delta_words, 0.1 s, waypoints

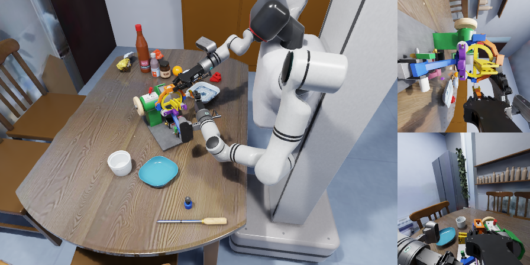R -104 583 836, -79 30 -53, -53 9 84, 24. L -24 634 843, -24 7 97, -5 -100 6, 14. Camera 807, -1 71 70, 100 1 0

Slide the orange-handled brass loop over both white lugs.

R right 1 down 5 away 1 tipaway 1 tipright 1 close 24 L left 7 down 1 near 4 ccw 1 close 14
